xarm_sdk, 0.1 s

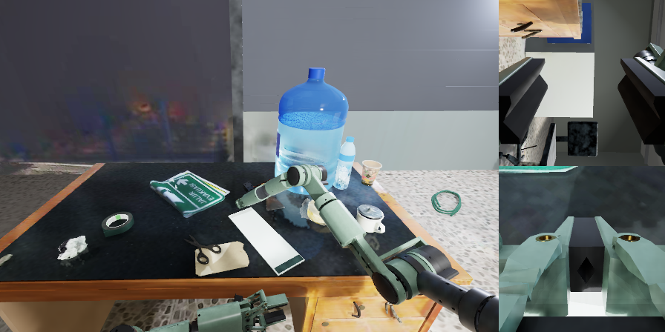R 831 44 27, 55 49 -68, 67 -74 2, 0. L 447 -73 2, 26 -97 0, 1 1 100, 48. Base. Camera 97 -1 568, 89 1 -46, 2 -100 0
right.set_servo_cartesian([830.8, 44.4, 26.7, 178.7, -47.1, 43.3])
right.set_gripper_position(0)
left.set_servo_cartesian([446.5, -73.0, 2.1, 89.8, 0.4, 15.0])
left.set_gripper_position(537)
base.move(0.0, 0.0, 0.0)

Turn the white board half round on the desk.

right.set_servo_cartesian([831.0, 44.4, 20.2, 178.7, -47.1, 43.3])
left.set_servo_cartesian([445.1, -74.6, 1.8, 89.8, 0.6, 14.8])
left.set_gripper_position(554)
base.move(-0.1, 0.0, 0.0)
